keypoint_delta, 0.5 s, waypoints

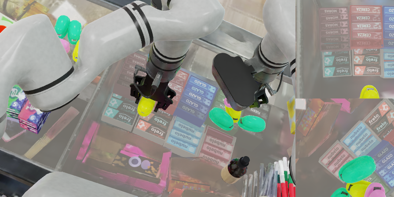R 343 662 428, 19 97 18, -47 -7 88, 22. L 137 688 406, 2 100 9, 94 1 -34, 38. Camera 709, 17 85 51, 98 -19 0

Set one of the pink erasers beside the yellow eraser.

R495462498488499516511502479 L495462500506500502496501497
